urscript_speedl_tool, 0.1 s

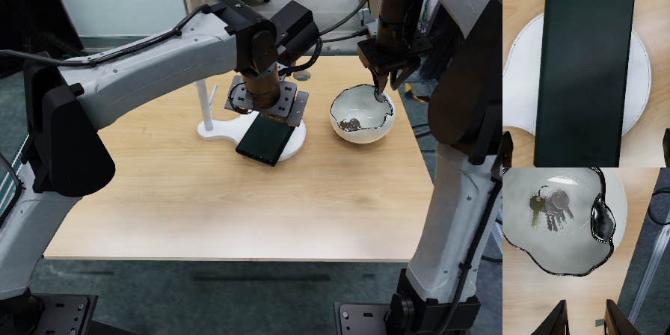R 249 390 449, 20 98 0, 97 -20 15, 26. L 29 447 434, 14 93 35, 94 -1 -34, 98. Camera 556, -1 83 56, 100 2 0

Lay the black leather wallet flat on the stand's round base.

speedl(in_tool([0.000, 0.000, 0.000, 0.00, 0.00, 0.00]), a=5) # right
rq_move(187) # right
speedl(in_tool([-0.008, -0.002, 0.004, 0.00, 0.00, 0.00]), a=5) # left
rq_move(0) # left
